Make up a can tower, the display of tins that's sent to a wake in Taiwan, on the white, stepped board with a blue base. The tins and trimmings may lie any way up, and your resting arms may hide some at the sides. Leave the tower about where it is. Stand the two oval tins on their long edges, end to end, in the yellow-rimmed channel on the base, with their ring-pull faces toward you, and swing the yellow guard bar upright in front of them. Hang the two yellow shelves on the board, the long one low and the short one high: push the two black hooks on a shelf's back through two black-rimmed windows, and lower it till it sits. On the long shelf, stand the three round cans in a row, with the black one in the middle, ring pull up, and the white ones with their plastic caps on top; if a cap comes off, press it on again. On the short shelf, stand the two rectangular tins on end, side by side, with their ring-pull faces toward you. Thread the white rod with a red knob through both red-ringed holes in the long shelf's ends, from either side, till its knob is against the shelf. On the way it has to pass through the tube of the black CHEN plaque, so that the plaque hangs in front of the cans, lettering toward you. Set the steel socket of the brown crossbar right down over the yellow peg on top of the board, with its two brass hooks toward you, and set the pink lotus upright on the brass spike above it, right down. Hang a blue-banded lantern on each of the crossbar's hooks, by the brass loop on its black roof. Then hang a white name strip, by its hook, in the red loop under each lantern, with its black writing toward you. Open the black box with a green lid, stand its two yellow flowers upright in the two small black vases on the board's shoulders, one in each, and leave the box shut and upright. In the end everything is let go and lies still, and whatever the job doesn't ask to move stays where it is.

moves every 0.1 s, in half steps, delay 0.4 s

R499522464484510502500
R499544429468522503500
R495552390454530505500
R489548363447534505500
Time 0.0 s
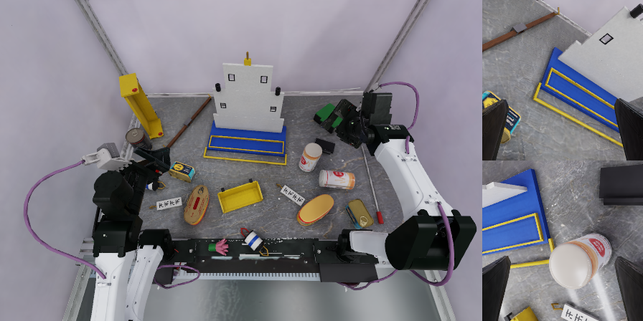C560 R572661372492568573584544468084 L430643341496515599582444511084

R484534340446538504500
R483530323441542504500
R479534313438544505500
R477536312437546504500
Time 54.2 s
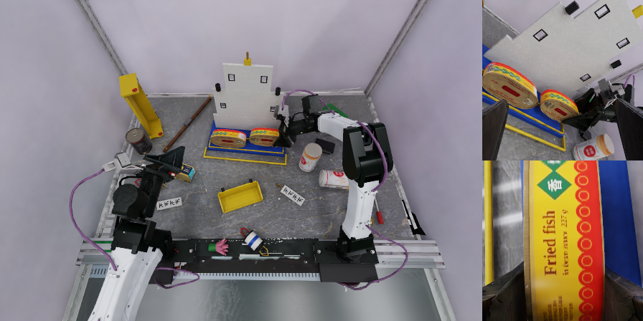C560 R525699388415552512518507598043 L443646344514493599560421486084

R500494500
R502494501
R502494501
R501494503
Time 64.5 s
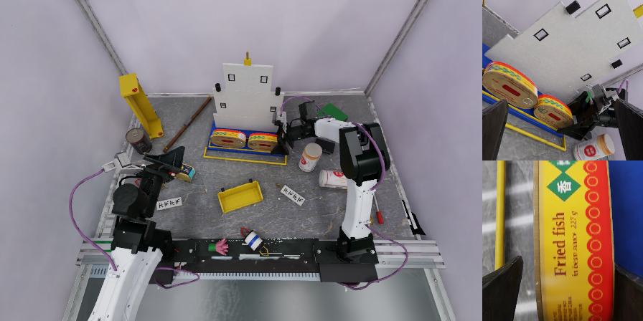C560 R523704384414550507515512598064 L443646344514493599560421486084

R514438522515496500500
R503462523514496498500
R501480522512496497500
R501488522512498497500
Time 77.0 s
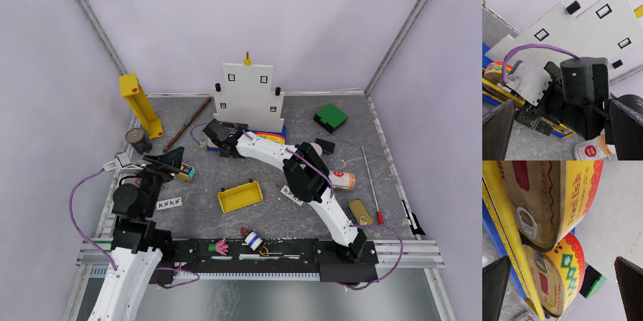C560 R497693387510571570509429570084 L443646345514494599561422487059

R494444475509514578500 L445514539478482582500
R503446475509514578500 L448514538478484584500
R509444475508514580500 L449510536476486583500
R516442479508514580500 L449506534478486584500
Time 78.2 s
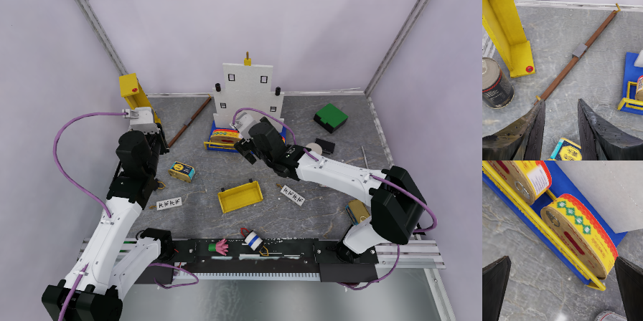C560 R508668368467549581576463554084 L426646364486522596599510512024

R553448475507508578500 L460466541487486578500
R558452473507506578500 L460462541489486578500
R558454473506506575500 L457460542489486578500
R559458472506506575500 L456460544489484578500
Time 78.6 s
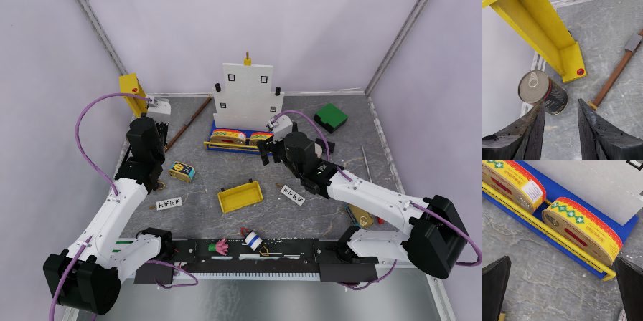C560 R520661362459531586589492545084 L420646371472524593588545515024

R559458472504506574500 L455458546489484578500
R560462470504504574500 L457456547489484578500
R561464471502504573500 L455456546490484577500
R560468470503504571500 L454456545491484575500
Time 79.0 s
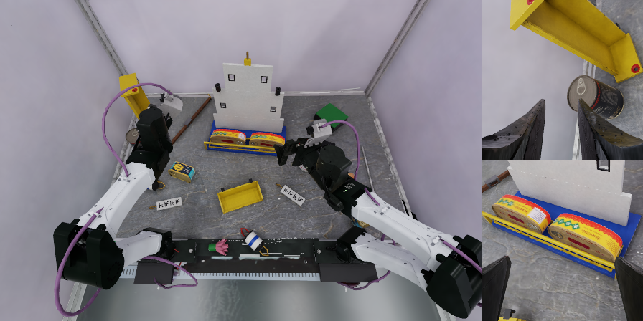C560 R533654357460511591590523537084 L414645379459520589565575513024

R554480474496504566500 L456460544491484568500
R550492476493506560500 L461464542492486562500
R546494481493506554500 L469470539493490550500
R541506488490506546500 L475476535495496541500
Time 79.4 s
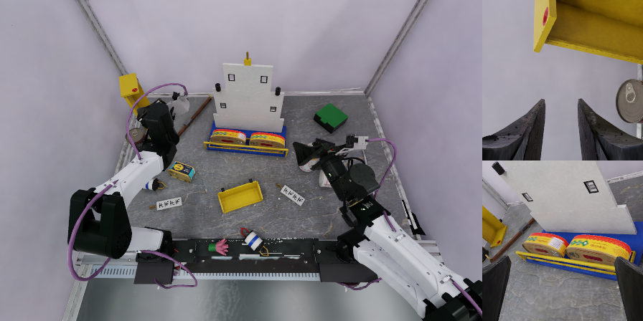C560 R546647352467492594578553532084 L409645387449511585534594507024

R532508492492506533500 L478484534496498523500
R528504497494506524500 L478494534498500510500
R514510504492504512500 L486494527
R507520510491502505500 L496494518
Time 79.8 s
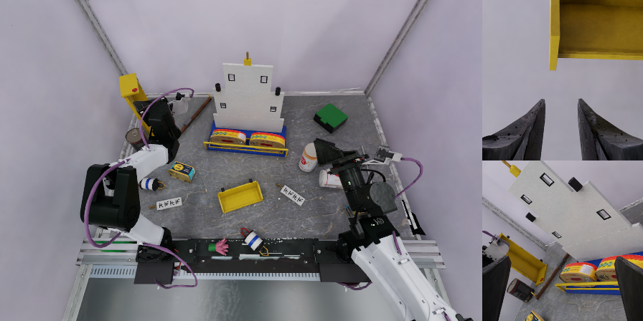C560 R556640346479477595560574531084 L404645394443503582506600501024

R500528515487500499500 L503494508
R500530515488500497500 L506494507
R500526515489500495500 L504494506
R500524515489500495500 L504494506
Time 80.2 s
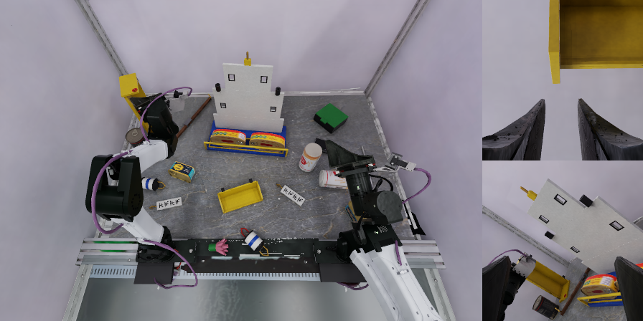C560 R560637343484471594549581533084 L400645398441501580500600499024

R498524514489500495500 L504494506
R495520511491500496500 L503496503
R494510504
R496498498
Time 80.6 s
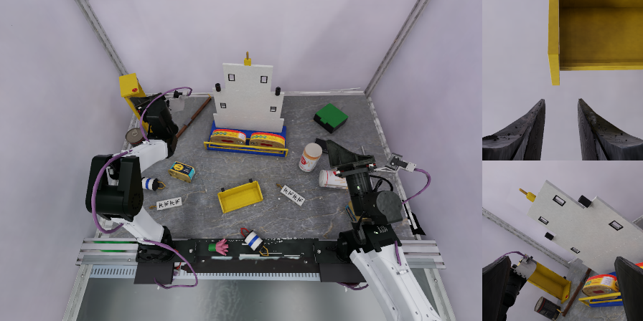C560 R560638344486472595548582531084 L400645398441501581500600499024

R498494499
R498494499
R499494497
R499494497
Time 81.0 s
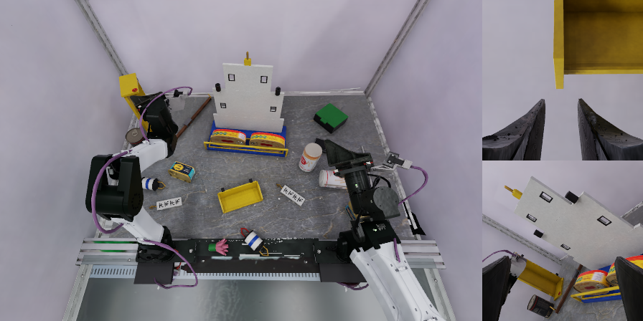C560 R560641345486477596550583527084 L400645399442500582500600500024

R499494497
R499494497
R501494498
R501494498
R501494498
R501494498
R501494498 L493504515499508497520
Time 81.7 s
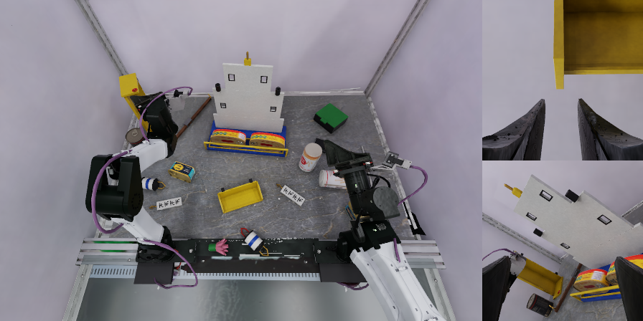C560 R560641345485477596550582527084 L400645399442500582500600500024

R500496500 L488504527498518495520
L471506544498516495514
L462508555498510495500
L462510564498506495500
L465512568498504495500
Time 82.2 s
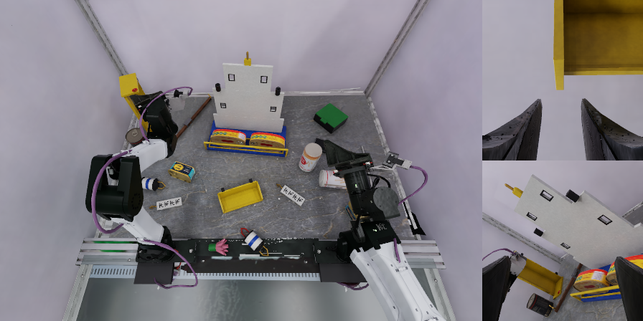C560 R560641345485477596550582527084 L400645400443500582500600499036

L464510565499504493500
L462504564501502494500
L465498552503502497500
L470492543504500500500
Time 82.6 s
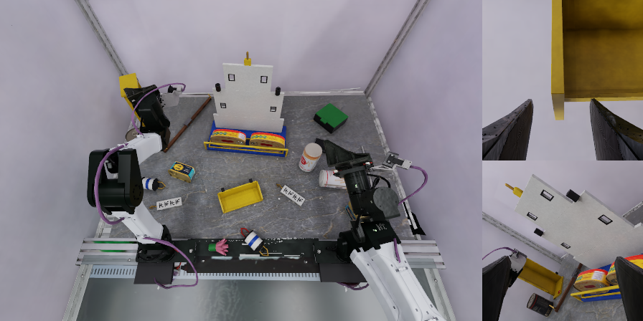C560 R560641345485477596550582527084 L394645407446502584500600498044

L482496525
L490494513
L494494504
L495494502
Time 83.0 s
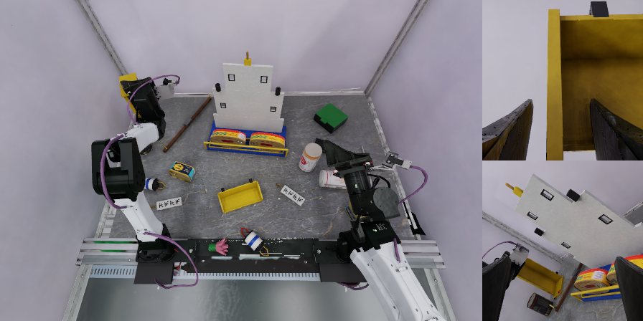C560 R560641345485477596550582527084 L388645417446502584500600498044

L495494502
L495494502
L496496500
L496498500
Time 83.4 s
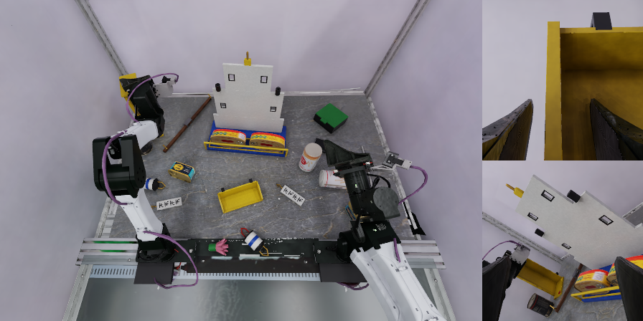C560 R560641345485477596550582528084 L387645419446501584500600499044

hold
hold
hold
L500502500501500498460
L500502500501500498460
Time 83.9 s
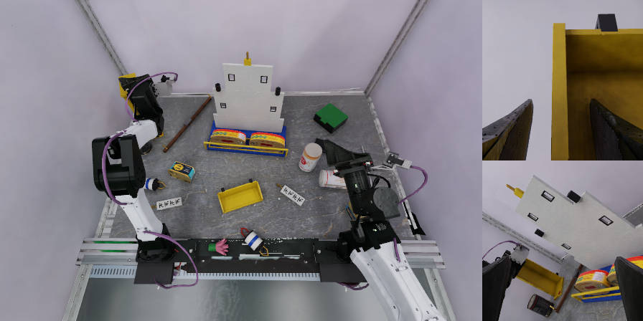C560 R560641345485477596550582528084 L386644419446501584500600499044

L501484494504500500469
L501466487509500500493
L501452483511498500493
L501438478513498501493
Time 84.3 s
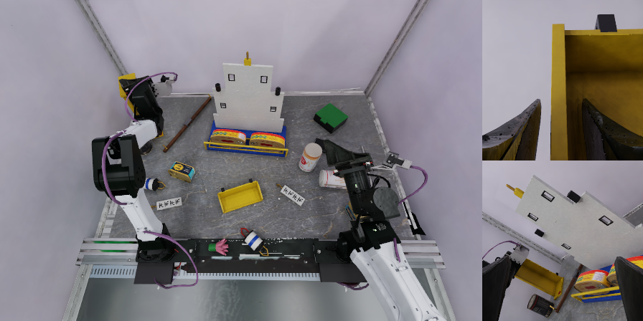C560 R560641345485477596550582528084 L386644419446501584500600499019

L501436478513498501493
L501434478514498502493
L501434478514498502493
L501434478515498500493
L501434478514498502493
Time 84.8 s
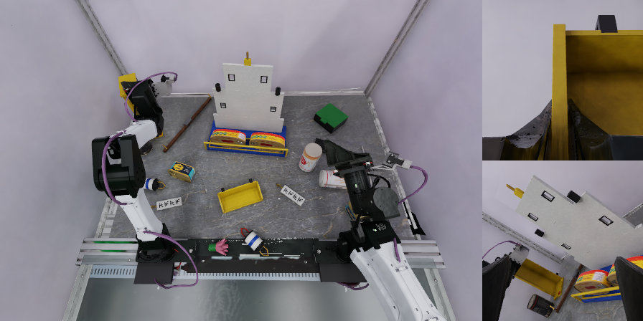C560 R560641345485477596550582528084 L386644419447501585501600500008

L501434478514498502493
L501434478515498500493
L501434478515498500493
L500436480517498501493
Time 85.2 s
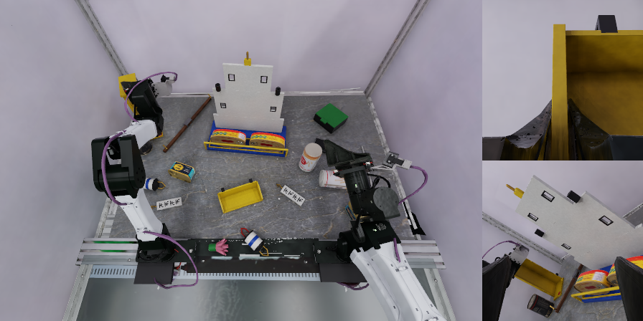C560 R560641345485477596550582528084 L386644419447501585501600499008

L500438485519498502493
L500450489517498501493
L501466494514500502493
L500480500510500502493
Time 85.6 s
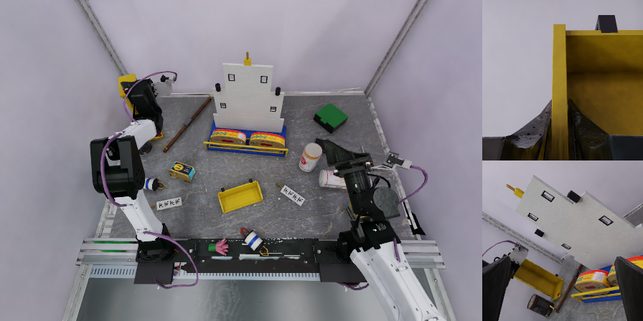C560 R560641345485477596550582528084 L386643418447503585501600498008

L501490503506502501493
L503496503
hold
L503504503
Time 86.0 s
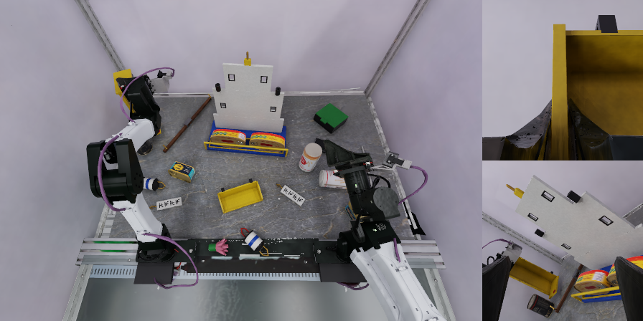C560 R560641345485477596550582528084 L386637416446498584501600503008

L501504503
L503506503
L501506503
L501506503
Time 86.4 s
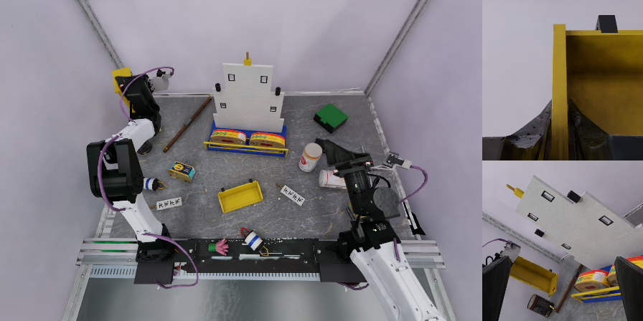C560 R560641345485477596550582528084 L386636416446495584501600506008

L501504503
L501506503
L501504503
L499504502
L517524488498500486493
L534542474495500472493
L554542452494502460493
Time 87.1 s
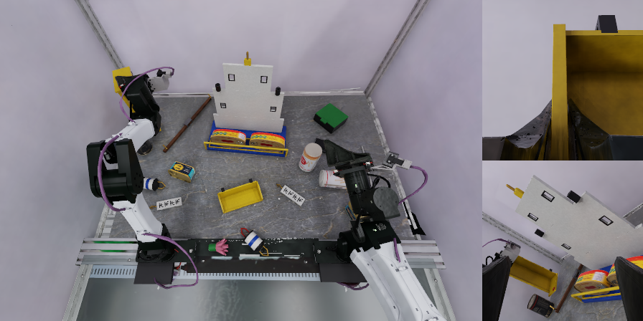C560 R560641345485477596550582528084 L386636416446495584501600506008

L571532435493504453493
L591510420498506446493
L598498408500506441493
L601500398502506437493
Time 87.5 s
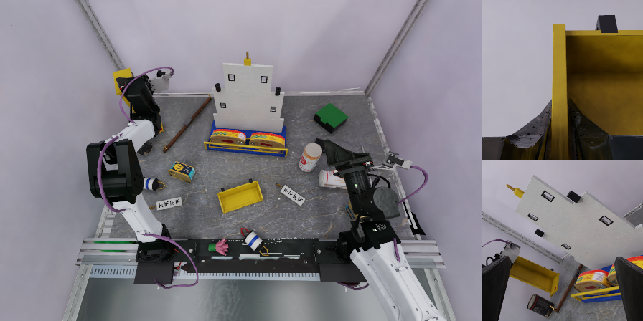C560 R560641345485477596550582528084 L387638415446498584506600506008

L603512393500506436493
L602528399497506437493
L601542407497506439493
L597552421497506439493
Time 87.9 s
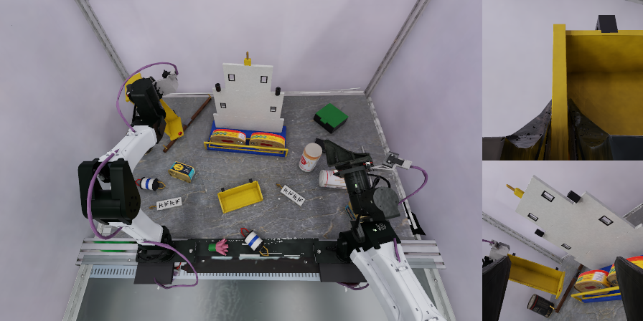C560 R560641345485477596550582528084 L401635405453508588529595507008

L593558430498506440493
L596564442505506434493
L604566450510508428493
L622578467516518420493
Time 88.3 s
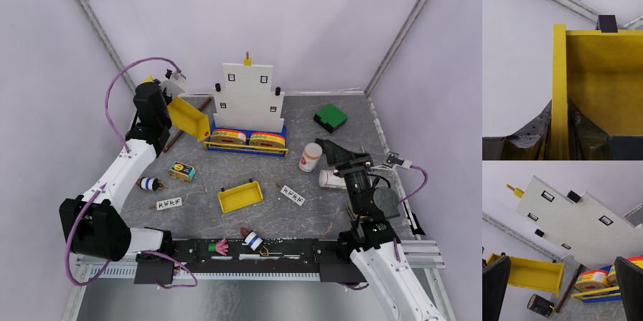C560 R560641345485477596550582528084 L417629390464513592556583510008

L638586481521526413493
L632600500522526416493
L624604516522526422493
L606596532521522428493
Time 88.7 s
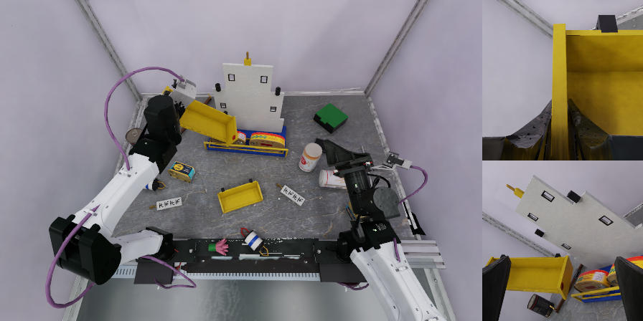C560 R560641345485477596550582528084 L433634381477517596577563507008

L591590541518520436493
L575582547516518439493
L565572551515518441493
L556554560516516444493
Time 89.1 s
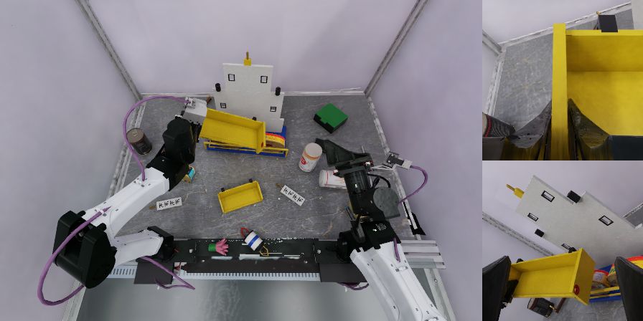C560 R560641345485477596550582528084 L450651379495516599593536499008

L547542567517514448493
L530536564513510457493
L523530561508508467493
L517516556504502477493
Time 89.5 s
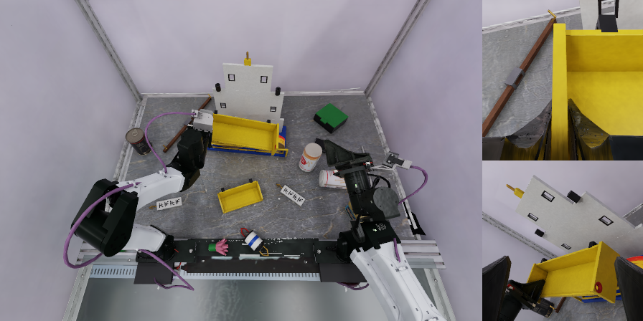C560 R560641345485477596550582528084 L460668385507514599598517491008

L511506553502498486493
L511494540503498488493
L508498526503498488493
L505506513500498489493
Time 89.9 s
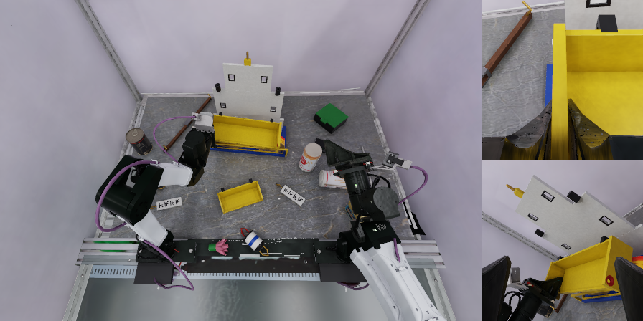C560 R560641345485477596550582528084 L462680393512514598599506487008

L504510511500498489493
L506508511500498489493
L507508510500498489493
L505504509500498491493
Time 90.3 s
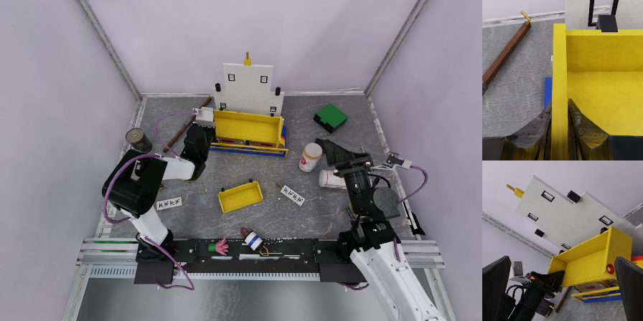C560 R560641345485477596550582528084 L463678398512512599599505487008

L503496508501498492493
L502488505503498493493
L500490504502500495493
L499496502
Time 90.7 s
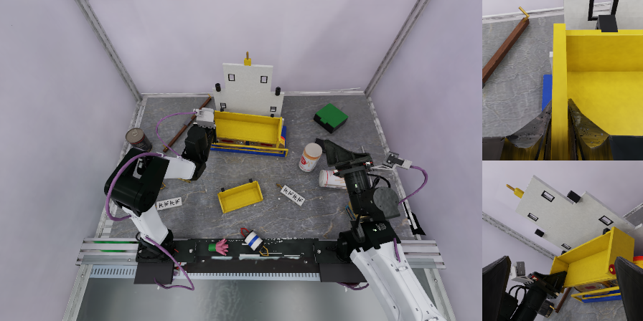C560 R560641345485477596550582528084 L463681398512513598599504487008

hold
hold
hold
hold
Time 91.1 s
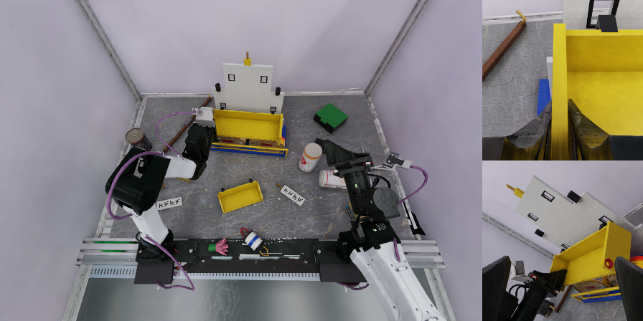C560 R560641345485477596550582528084 L464679399512511599599500488008

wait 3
L502502510500500500493
L506504520502500496493
L504504520
L501508512
L499506502
hold
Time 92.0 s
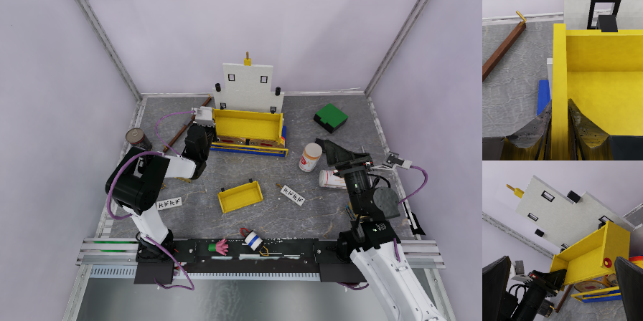C560 R560641345485477596550582528084 L464679399513511599599500487008

hold
L500504504
L500504509
L500510511498500499493
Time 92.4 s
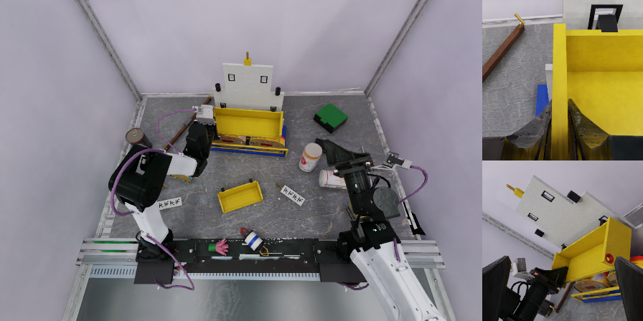C560 R560641345485477596550582528084 L464680401513511599599499487008

L500510511
L500522504488500501493
L500538500479500504493
L498534495469500506493
L495528491461500509493
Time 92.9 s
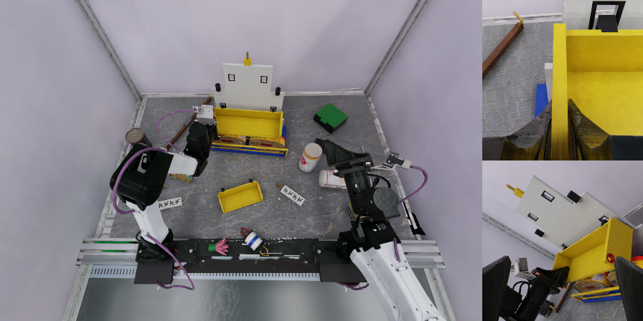C560 R560641345485477596550582528084 L465681402513511599599499487008

L496508498466500507493
L497486503476500505493
L496484500483500503493
L495482496490500502493
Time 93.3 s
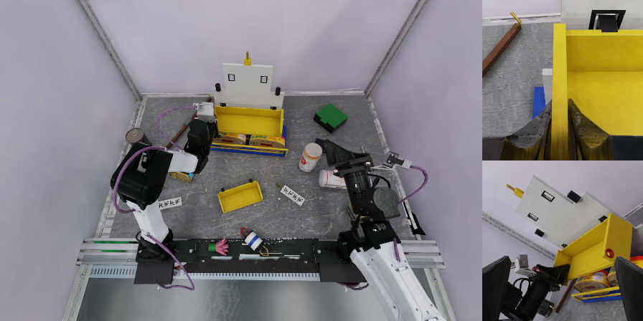C560 R560641345485477596550582528084 L465680404513514598599498487008

L496496494491500500493
L496510494493500501493
L495516491493500501493
L495520491493500501493
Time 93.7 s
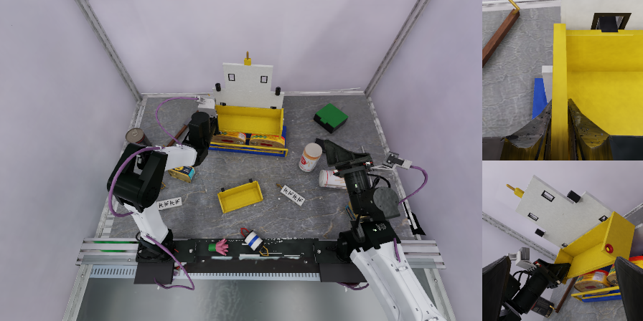C560 R560641345485477596550582528084 L465681405513525596599498487008

L495524491
L496528489496500500493
L497530492
L497530492500500500493
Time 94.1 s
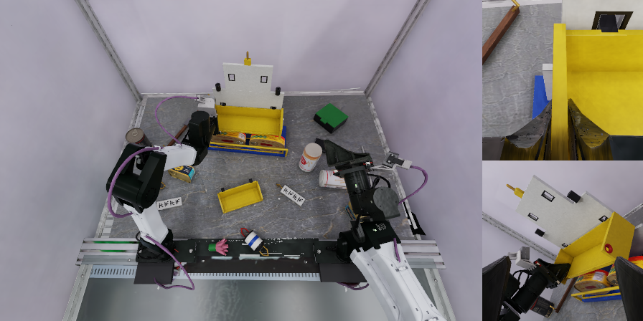C560 R560641345485477596550582528084 L465681405513526596599498487008

L498522495504500500493
L497516497511498500493
L497514497508498501493
L495514496
L497512497
L495512496
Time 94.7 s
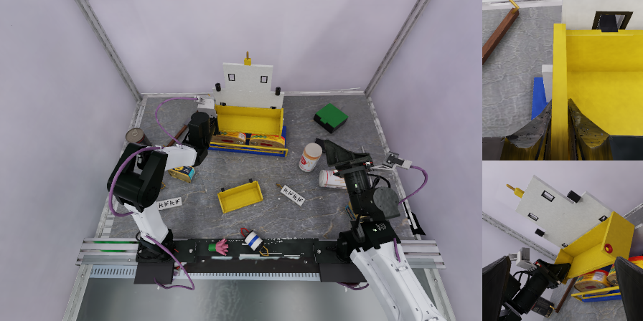C560 R560641345485477596550582528084 L465681405513524596599497487008

L495512496
L495512496
L495512496
L495510496
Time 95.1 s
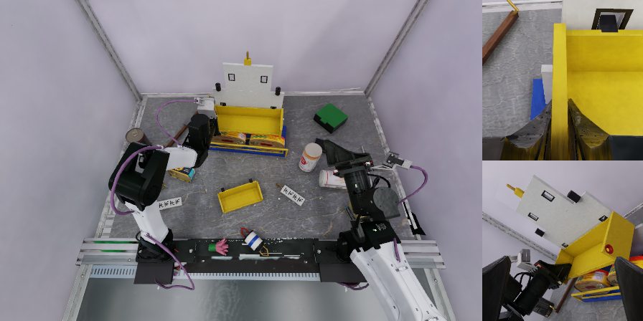C560 R560641345485477596550582528084 L465682405513522597599497487008

L497510497
L498510495
L498510495
L497510497
L497510497
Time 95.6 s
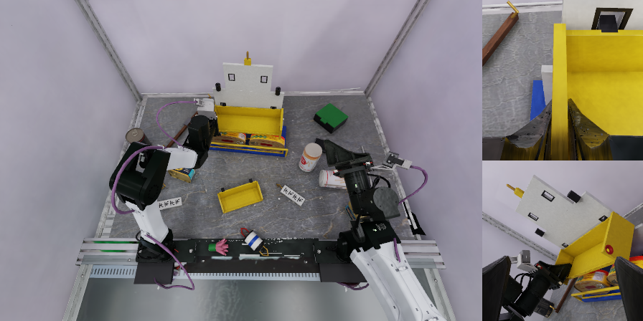C560 R560641345485477596550582528084 L465682405513520597599497487008

L497510497496500505493
L495504496489498504493
L494496495483498503493
L495486496481498503493
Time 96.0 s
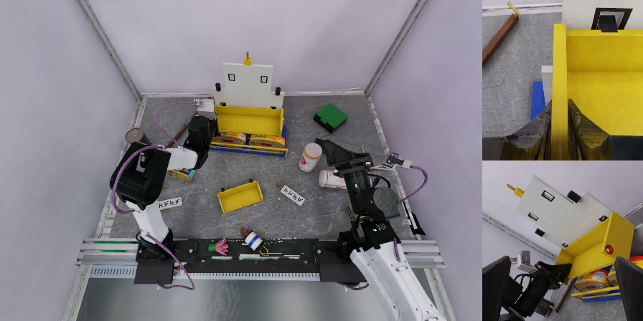C560 R560641345485477596550582528084 L465682405513519597599497487008

L497474497482496501493
L500480496488498497493
L500490496495498496493
L499496497498498495493
L500502496498498495493
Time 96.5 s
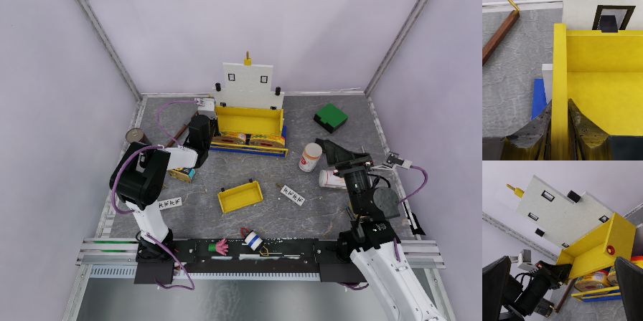C560 R560641345485477596550582528084 L465682405513523597599498488008

L499502497499498493493
L500502500501498492493
L500506500506498496493
L501510498509500500493
L499510497507500499493
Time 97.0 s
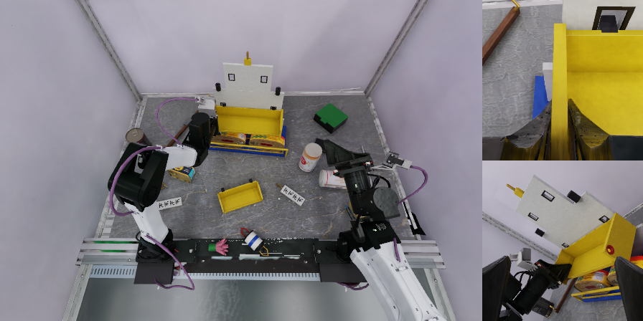C560 R560641345485477596550582528084 L465682405512525596599498488008

L497508497
L499508497
L499508497
L499508497
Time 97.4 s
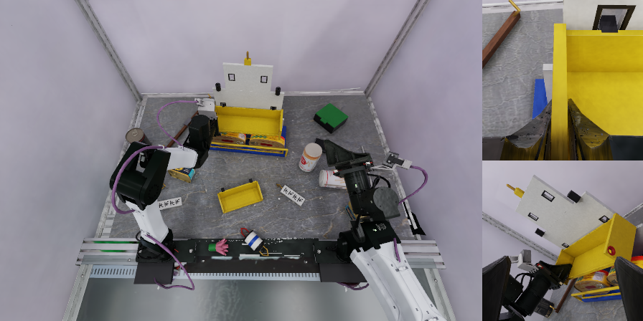C560 R560641345485477596550582528084 L465682405512521597599498488008

L499508497
L502508496
L499508497
L499508497
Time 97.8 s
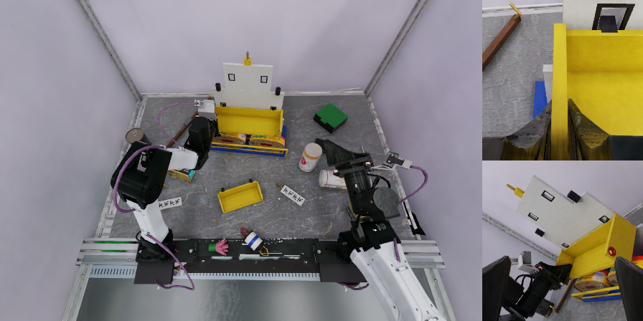C560 R560641345485477596550582528084 L465682405513519597599498488008

L499508497
L499506497
L499508497
L499506497
L499506497
R500504500 L499508497496500500540
R500508500496498498500 L499510497495500502540
R497524503484498491500 L501492494492502503540
R495538506472496485500 L502474490488504508539
R494546508461496480500 L502440486488504508536
R495556511452494476500 L505402485489506504523
R497566512441496471500 L503364473498508475500
R500574511433496470500 L502358457503510449500
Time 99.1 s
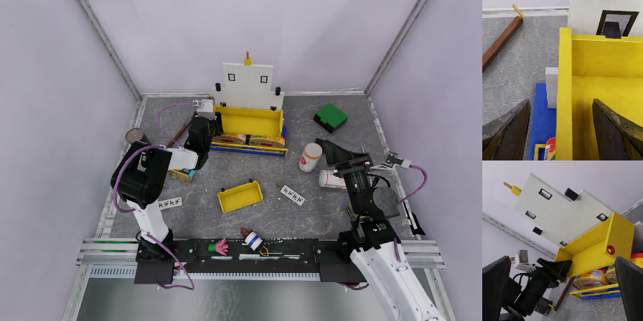C560 R560642345485480597551582525084 L465682405511518598599496490054

R499570508429496468500 L493374433506512437500
R498568505429496468500 L481392419511512437500
R503566503430498466500 L474436401506512443500
R508564501430500466500 L476458393506512448500
